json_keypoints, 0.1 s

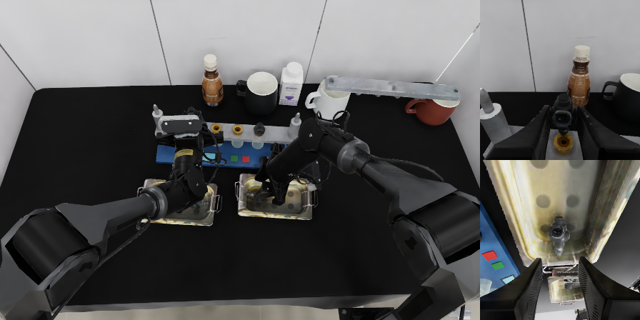R 310 -93 69, -2 45 -89, -99 10 8, 38. L 466 57 140, 97 -3 -23, -4 -100 -1, 27. Camera -1 -10 755, 49 -5 -87, -7 -100 2
{"right": {"points": [312.9, -147.4, 176.2, 338.9, -96.5, 66.8, 281.1, -90.4, 71.4]}, "left": {"points": [349.0, 60.8, 167.0, 465.0, 33.2, 139.6, 466.7, 80.2, 140.0]}}

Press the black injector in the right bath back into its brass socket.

{"right": {"points": [313.7, -152.3, 160.0, 339.0, -97.8, 52.0, 280.1, -91.7, 57.6]}, "left": {"points": [349.2, 60.6, 160.8, 465.5, 46.7, 132.9, 466.3, 66.7, 133.1]}}
